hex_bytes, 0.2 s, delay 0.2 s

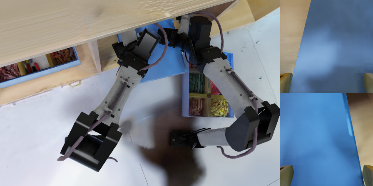R 241 662 325, -30 71 64, 95 25 16, 76. L 75 665 282, -11 72 69, 90 -23 38, 77. Camera 784, 18 98 10, 98 -18 0

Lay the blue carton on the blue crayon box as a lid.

7218226FF7D282884330473380B7357B47DC84D31B
